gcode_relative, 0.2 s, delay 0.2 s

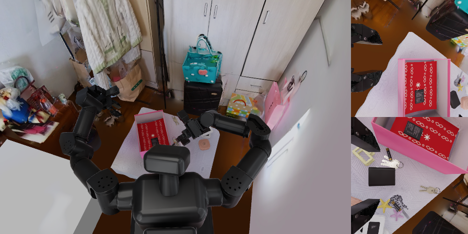R 435 -93 95, 29 19 -94, 54 -84 0, 70. L 587 315 170, 8 -42 -90, -98 -19 0, 25. Camera -184 -10 1304, 53 -2 -84, -3 -100 1

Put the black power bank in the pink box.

T1 G91 G1 X0.6 Y-1.1 Z-4.9 A0.0 B0.1 C0.6 S69.9
T2 G91 G1 X0.0 Y0.0 Z0.0 A0.0 B0.0 C0.0 S26.3
